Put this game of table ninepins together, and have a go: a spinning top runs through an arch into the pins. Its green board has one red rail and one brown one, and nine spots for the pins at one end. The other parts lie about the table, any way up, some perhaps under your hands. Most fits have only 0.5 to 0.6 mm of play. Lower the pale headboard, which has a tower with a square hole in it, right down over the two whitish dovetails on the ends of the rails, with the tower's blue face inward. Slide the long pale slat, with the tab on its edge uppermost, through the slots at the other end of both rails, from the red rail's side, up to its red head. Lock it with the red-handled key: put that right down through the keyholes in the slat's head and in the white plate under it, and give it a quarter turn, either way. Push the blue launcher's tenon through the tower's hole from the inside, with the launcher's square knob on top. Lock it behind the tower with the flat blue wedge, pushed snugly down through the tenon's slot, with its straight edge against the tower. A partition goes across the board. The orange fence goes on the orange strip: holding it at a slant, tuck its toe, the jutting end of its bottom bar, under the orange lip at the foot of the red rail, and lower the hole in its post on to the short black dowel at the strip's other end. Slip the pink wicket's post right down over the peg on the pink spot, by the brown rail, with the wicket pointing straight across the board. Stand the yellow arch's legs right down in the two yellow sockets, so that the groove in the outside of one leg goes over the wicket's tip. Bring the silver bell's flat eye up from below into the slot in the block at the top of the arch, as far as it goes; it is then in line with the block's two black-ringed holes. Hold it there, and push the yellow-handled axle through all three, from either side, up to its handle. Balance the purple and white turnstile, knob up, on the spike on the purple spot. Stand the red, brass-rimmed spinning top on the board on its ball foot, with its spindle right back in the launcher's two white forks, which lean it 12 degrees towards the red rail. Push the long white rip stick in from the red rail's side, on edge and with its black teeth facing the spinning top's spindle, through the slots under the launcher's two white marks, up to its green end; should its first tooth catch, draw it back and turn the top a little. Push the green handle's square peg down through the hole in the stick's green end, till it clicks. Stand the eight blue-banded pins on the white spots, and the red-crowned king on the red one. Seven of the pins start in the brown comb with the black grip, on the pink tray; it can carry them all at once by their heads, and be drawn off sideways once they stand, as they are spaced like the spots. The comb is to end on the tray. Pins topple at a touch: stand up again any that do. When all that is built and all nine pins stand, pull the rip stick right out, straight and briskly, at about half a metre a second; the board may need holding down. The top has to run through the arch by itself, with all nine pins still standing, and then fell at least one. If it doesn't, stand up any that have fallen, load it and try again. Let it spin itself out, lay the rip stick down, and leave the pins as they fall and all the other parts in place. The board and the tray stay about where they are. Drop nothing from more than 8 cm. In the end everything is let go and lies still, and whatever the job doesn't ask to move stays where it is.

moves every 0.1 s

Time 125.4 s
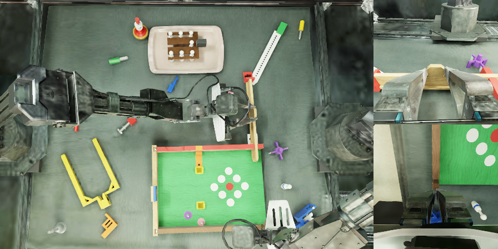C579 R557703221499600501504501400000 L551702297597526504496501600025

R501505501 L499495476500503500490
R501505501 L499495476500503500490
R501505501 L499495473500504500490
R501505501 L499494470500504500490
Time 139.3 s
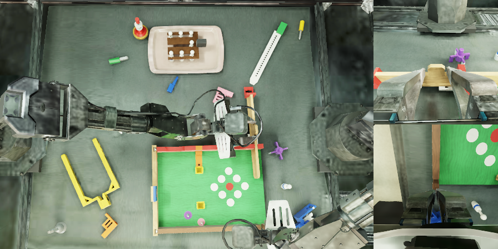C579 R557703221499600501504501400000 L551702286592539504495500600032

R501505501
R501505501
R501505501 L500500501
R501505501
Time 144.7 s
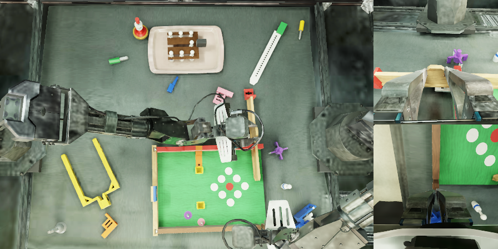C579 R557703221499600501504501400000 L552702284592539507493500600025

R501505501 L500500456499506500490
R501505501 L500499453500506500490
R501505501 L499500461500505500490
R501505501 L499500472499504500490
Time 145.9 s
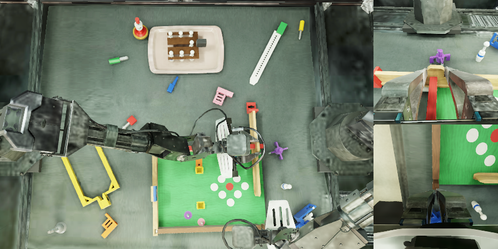C579 R557703221499600501504501400000 L552702274592539505494500600025

R501505501 L498500465500505500490
R501505501 L500500500500500500490
R501505501
R501505501 L500500497
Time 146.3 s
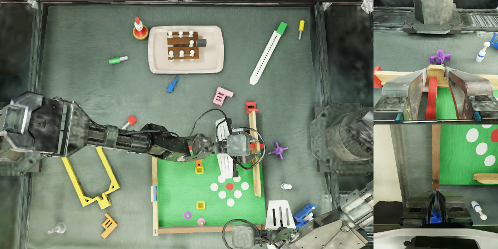C579 R557703221499600501504501400000 L552702274592539506494500600025

R501505501 L500500496
R501505501 L498498496500502500490
R502506502 L496495496500504500490
R501505501 L495494496500504500490
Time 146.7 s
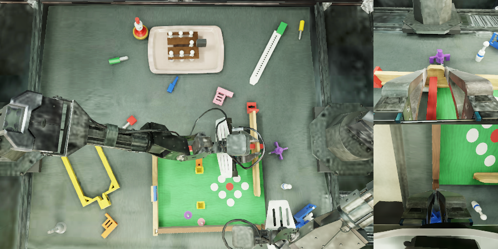C579 R557703221499600501504501400000 L552702273592538504495500600025

R501505501 L496496494
R501505501 L497497491
R501505501 L497498488
R501505501 L498498487
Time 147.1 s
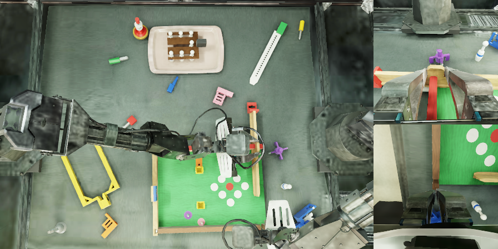C579 R557703221499600501504501400000 L552702273592538504496500600025

R501505501 L498500484499503501490
R501505501 L500500500500500500490
R501505501 L500500500
R501505501 L500499498
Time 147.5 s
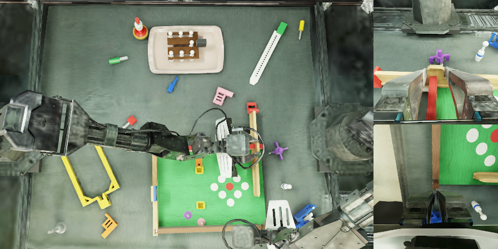C579 R557703221499600501504501400000 L552702273592538504495500600025

R501505501 L500500497
R501505501 L500499497
R501505501 L499500494
R501505501 L499500491
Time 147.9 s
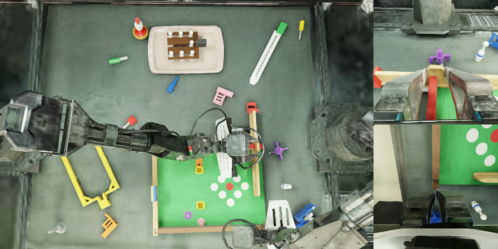C579 R557703221499600501504501400000 L552702273592538505495500600025

R501505501 L499500490499500500490
R501505501 L499499489
R501505501 L499500487
R501505501 L499500484
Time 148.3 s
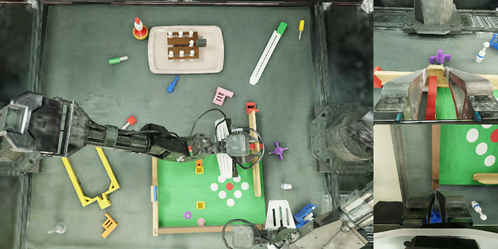C579 R557703221499600501504501400000 L552702273592538506493501600025

R501505501 L499501483
R501505501 L499500480
R501505501 L499500477
R501505501 L499501478
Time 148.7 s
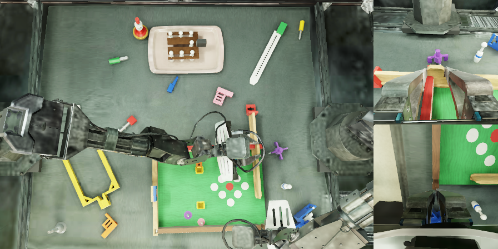C579 R557703221499600501504501400000 L552702272592538506493501600025

R501505501 L498501478
R501505501 L499500479
R501505501 L498501480
R501505501 L499500478
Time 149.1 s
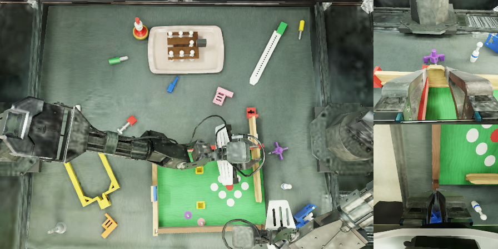C579 R557703221499600501504501400000 L552702270592538507493500600025

R501505501 L498501477
R501505501 L498500476
R501505501 L499500477
R501505501 L499500475
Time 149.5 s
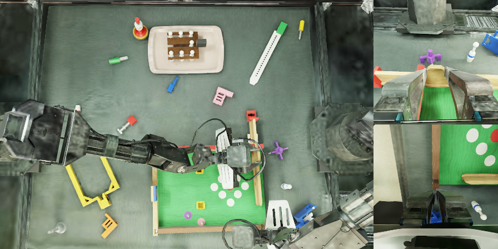C579 R557703221499600501504501400000 L553702267592538507493500600025

R501505501 L498501477
R501505501 L498499477
R501505501 L498500476
R501505501 L499499478
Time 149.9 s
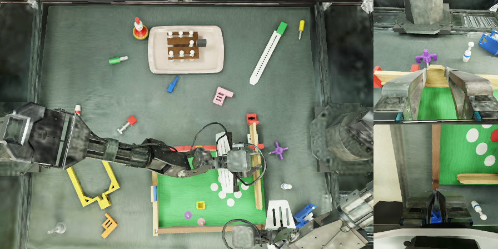C579 R557703221499600501504501400000 L553702265592538507493500600025

R501505501 L499500479500502500490
R501505501 L499500481500501500490
R501505501 L499499484
R501505501 L499499486
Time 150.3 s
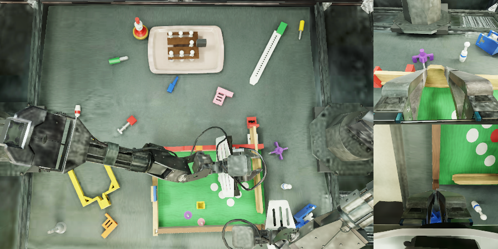C579 R557703221499600501504501400000 L553702263592538507492500600025

R501505501 L499499486
R501505501 L498499487
R501505501 L498500486
R501505501 L498499486
R501505501 L498500487
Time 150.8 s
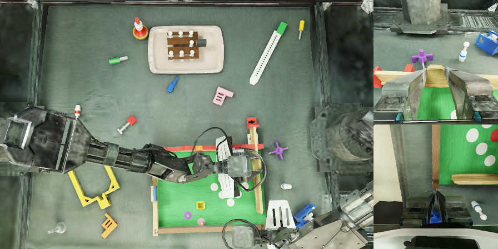C579 R557703221499600501504501400000 L553702262592538507492500600025

R501505501 L499499489
R501505501 L499500489
R501505501 L499500492
R501505501
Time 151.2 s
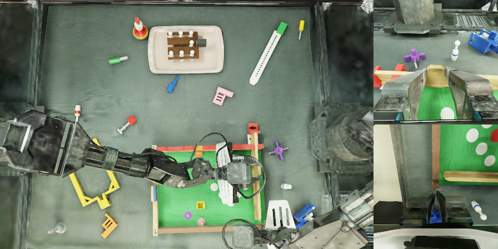C579 R557703221499600501504501400000 L552702258592538505495500600025

R501505501 L501499505
R501505501 L501500506
R501505501 L500500505
R501505501 L501499505
R501505501 L501499505
R501505501 L500500504
R501505501 L500500504
R501505501 L500500503
R501505501 L500500503
R501505501 L500500503
R501505501 L500500503
R501505501 L500500503
R501505501 L500499503
R501505501 L500500503
R501505501 L500500503
R501505501 L500500503
R501505501 L500500503
R501505501 L500500502
R501505501 L500500502
R501505501 L500500502
R501505501
R501505501
R501505501
R501505501
R501505501
R501505501
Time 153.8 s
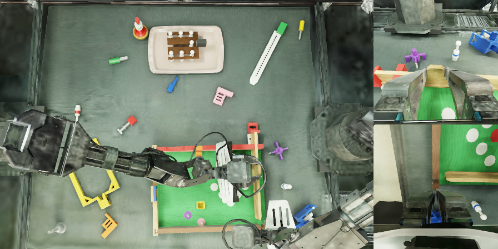C579 R557703221499600501504501400000 L552702259592538505494500600025

R501505501
R501505501 L500500498
R501505501 L500500498
R501505501 L500500498
R501505501 L500500498
R501505501 L500499497
R501505501 L500499498
R501505501 L500500498
R501505501
R501505501 L500500498
R501505501 L500499499501499500490
R501505501
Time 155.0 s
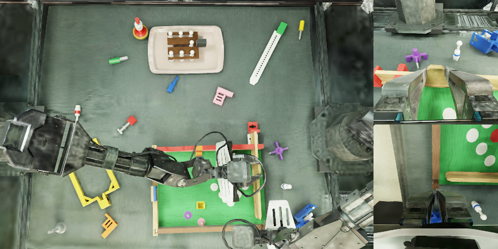C579 R557703221499600501504501400000 L552702259592538506494500600025

R501505501
R501505501 L500499498
R501505501 L500499498
R501505501 L500500497
R501505501
R501505501
R501505501
R501505501
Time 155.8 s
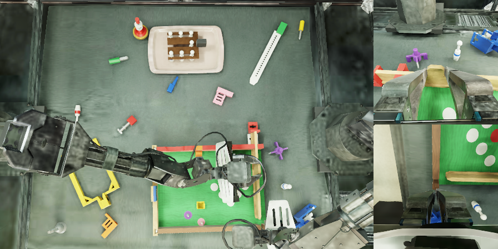C579 R557703221499600501504501400000 L552702259592538507493500600025

R501505501
R501505501
R501505501
R501505501
R501505501
R501505501
R501505501
R501505501
R501505501
R501505501
R501505501
R501505501
R501505501
R501505501
R501505501 L500500498
R501505501
R502506502
R501505501 L500500498
R501505501
R501505501
R501505501 L500500498
R501505501 L500500498
R501505501
R501505501
R501505501
R501505501
R501505501
R501505501
R501505501
R501505501 L500500500500499500490
R501505501
R501505501
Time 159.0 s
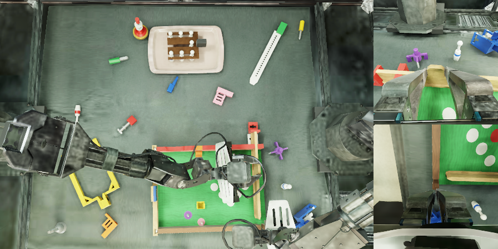C579 R557703221499600501504501400000 L552702259592538507492499600025

R501505501
R501505501
R501505501
R501505501
R501505501
R501505501
R501505501
R501505501
R501505501 L499501503
R501505501 L498502506500500501490
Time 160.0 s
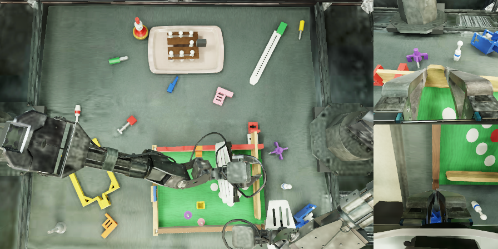C579 R557703221499600501504501400000 L552702259592538507492500600025

R501505501 L497502506
R501505501 L497501504
R501505501 L498501504499501501490
R501505501 L498502504
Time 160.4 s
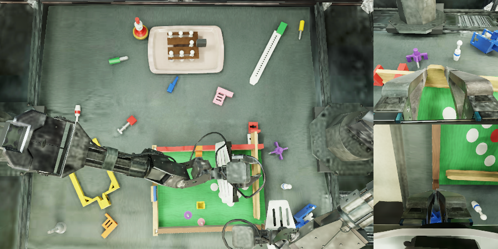C579 R557703221499600501504501400000 L552702259592538506493499600025

R501505501 L499501503
R501505501 L499502503500501502490
R501505501 L499502503499502502490
R501505501 L499501501
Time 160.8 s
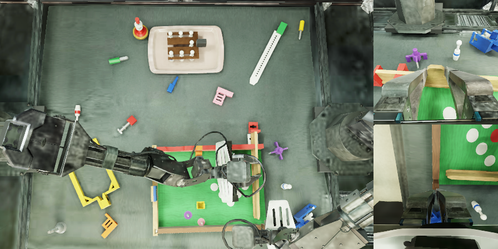C579 R557703221499600501504501400000 L552702259592538505495500600025

R501505501 L499500500500502501490
R501505501 L499500498500503500490
R501505501 L499500497500503500490
R501505501 L499500496500503501490
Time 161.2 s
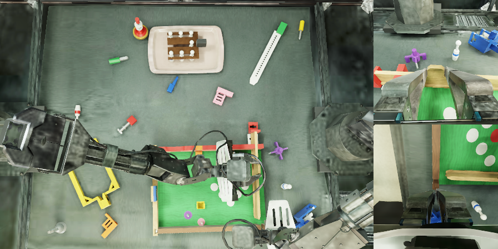C579 R557703221499600501504501400000 L552702259592538503496500600025

R501505501 L498500494500503501490
R501505501 L499500496
R501505501 L498501496
R501505501 L498500496
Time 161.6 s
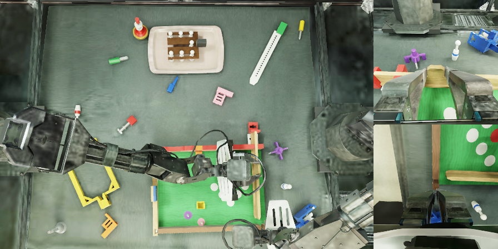C579 R557703221499600501504501400000 L552702259592538502497501600025

R501505501 L498500496
R501505501 L498500496
R501505501 L499500496
R501505501 L499499496
R501505501 L499500497
R501505501 L499500497
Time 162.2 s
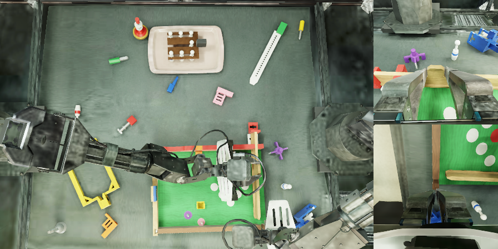C579 R557703221499600501504501400000 L552702259592538502498500600025

R501505501 L499500497
R501505501 L499500498
R501505501 L499500498
R501505501 L499500498
R501505501 L499501498
R501505501 L499500498
R501505501 L499500498
R501505501 L500500498
R501505501 L501499498
R501505501
R501505501 L501499498
R501505501 L501499498
R501505501 L502499499
R501505501 L502499499
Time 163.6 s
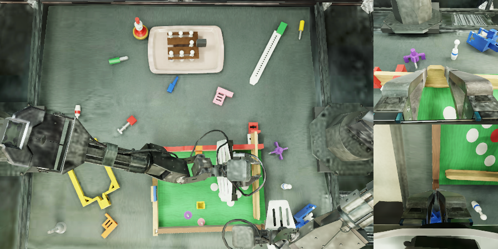C579 R557703221499600501504501400000 L552702259592539501498500600025

R501505501 L502499498
R501505501 L502499499
R501505501 L502499499
R501505501 L502499499
R501505501 L503499499
R501505501 L503499499
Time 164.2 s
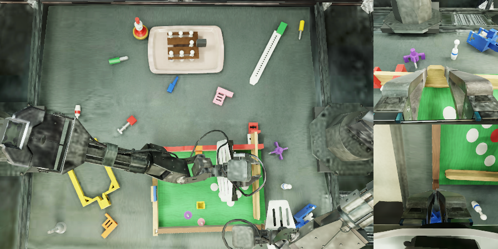C579 R557703221499600501504501400000 L552702258592539501498500600025

R501505501 L503499499
R501505501 L502500499
R501505501 L502500499
R501505501 L502499499
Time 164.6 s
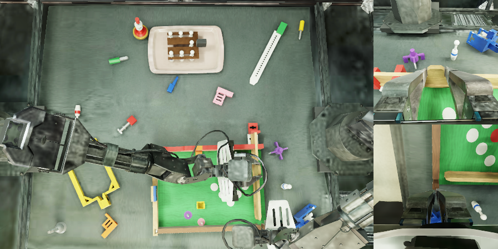C579 R557703221499600501504501400000 L553702258592539501498501600025

R501505501
R501505501
R501505501
R501505501
R501505501
R501505501 L500500497
R501505501 L499500494
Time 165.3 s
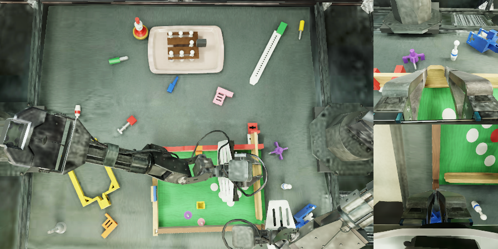C579 R557703221499600501504501400000 L553702258592539501498501600025

R501505501 L498501490500501500490
R501505501 L498500490
R501505501 L499500499
R501505501 L500499499
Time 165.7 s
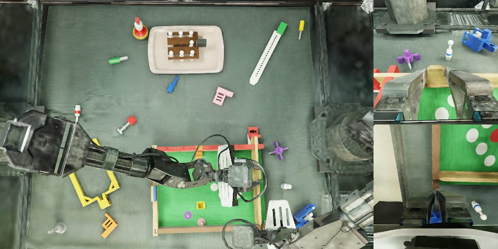C579 R557703221499600501504501400000 L553702255592539501499500600025

R501505501
R501505501
R501505501 L500500498
R501505501
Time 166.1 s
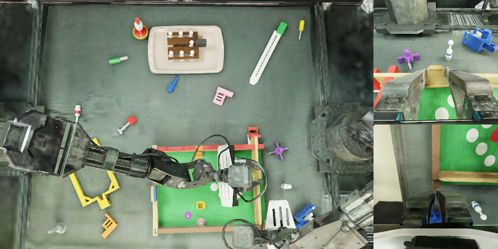C579 R557703221499600501504501400000 L553702255592539501499500600025

R501505501
R501505501
R501505501
R501505501 L500499498
R501505501 L500499498
R501505501
R501505501 L500500497
R501505501 L500500497
R501505501 L500500498
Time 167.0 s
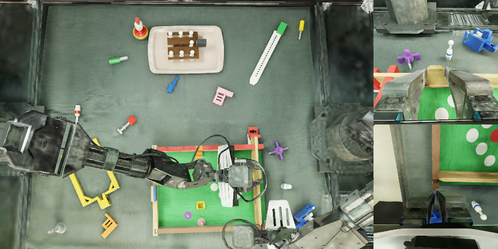C579 R557703221499600501504501400000 L553702255592539501499500600025

R501505501 L499501496
R501505501 L499501494
R501505501 L499501492
R501505501 L499500488
R501505501 L500500487
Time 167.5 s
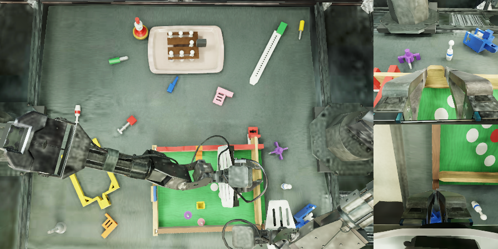C579 R557703221499600501504501400000 L553702255592539502497500600025

R501505501 L499500484
R501505501 L499500482
R501505501 L499500480
R501505502 L499500480
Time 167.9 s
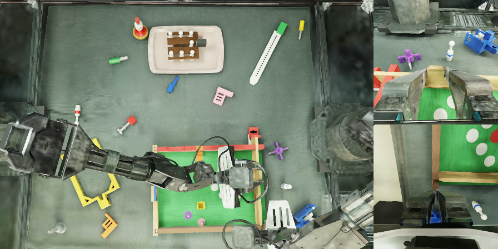C579 R557703220499600501505501400000 L553702255592539504496501600025

R501505502 L498501479500503500490
R501505502 L498500478500504500490
R500505502 L497501478500504500490
R500505502 L497500477501504500490
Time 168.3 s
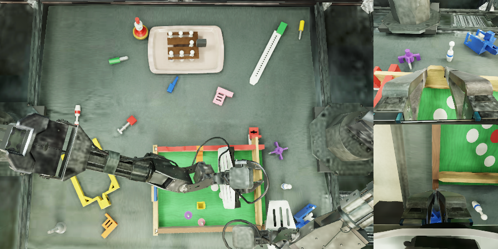C579 R557703220499600501505501400000 L553702255592539504495501600024

R500505502 L498499477501504500490
R500505502 L497500476500504500490
R500505502 L498499477500504500490
R500505502 L497500477500504500490
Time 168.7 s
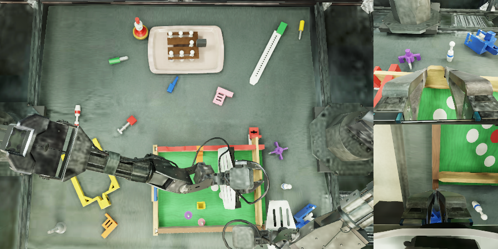C579 R557703220499600501505501400000 L553702255592539505494501600024

R500505502 L498498477500505499490
R500505502 L497499477500505500490
R500505502 L497500477501505500490
R500505502 L497499477500505500490
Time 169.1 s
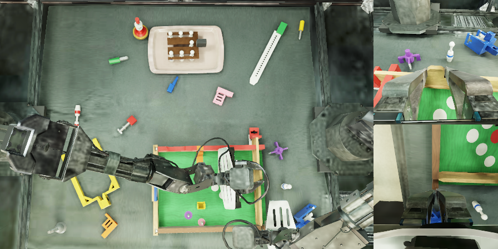C579 R557703220499600501505501400000 L554702255592538505494501600024

R500505502 L497499477500505500490
R500505502 L496500483501504501490
R500505503 L495501488501504501490
R500505502 L495502491500503501490
R500505502 L495502492501504501490
R500505503 L496502494501504501490
R500505503 L497502496501504501490
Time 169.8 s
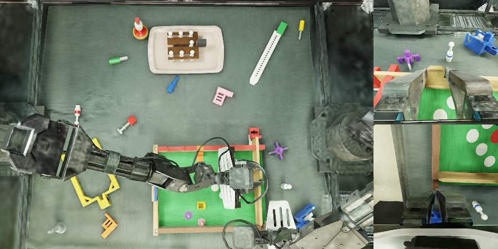C579 R557703220499600501505501400000 L554702255593538504496501600024

R500505503 L497502498501503502490
R500505503 L497502500
R500505503 L498501502
R500505503 L498501501500503501490
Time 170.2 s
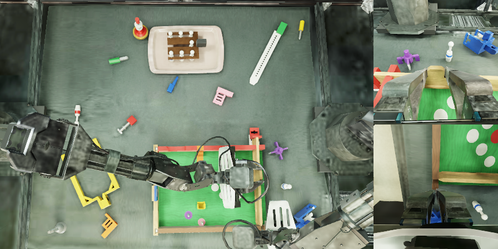C579 R557703220499600501505501400000 L554702255592538502497501600024

R500505502 L498500500
R500505503 L498500499
R500505503 L498500500
R500505503 L498500499
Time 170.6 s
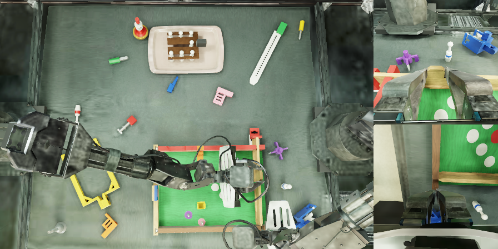C579 R557703220499600501505501400000 L554702255592538501498501600024

R500505503 L498500500
R500505503 L498500500
R500505503 L498500500
R500505503 L498500500
R500505503 L498500500
R500505503 L498500500
R500505503 L498501500
R500505503 L498501500
R500505503 L498501500
R500505503 L498501500
R500505503 L498500500
R500505503 L498501500
